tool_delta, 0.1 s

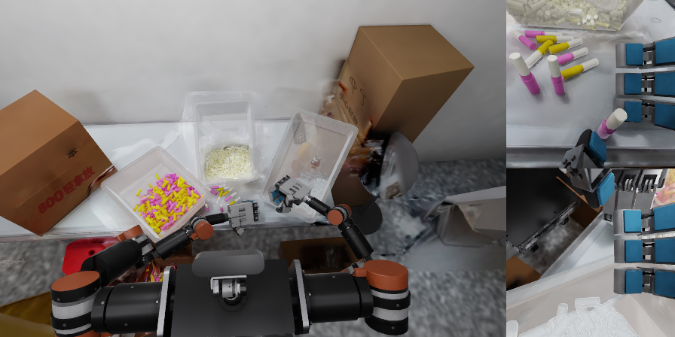R 126 1207 550, -20 94 -29, 24 -24 -94, 12, tips -99 -72 131, -87 -93 122, -62 -109 119, -36 -123 114. L -44 1339 548, -33 80 49, 75 -9 66, 25, tips -102 69 134, -93 105 129, -66 119 126, -38 130 119. Camera 1370, 1 84 53, 100 -1 0

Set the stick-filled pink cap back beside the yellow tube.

R500500500500500500502t500499499i500500500m500501500r500501499 L499500501506488490503t500500500i500499500m500499499r500499499
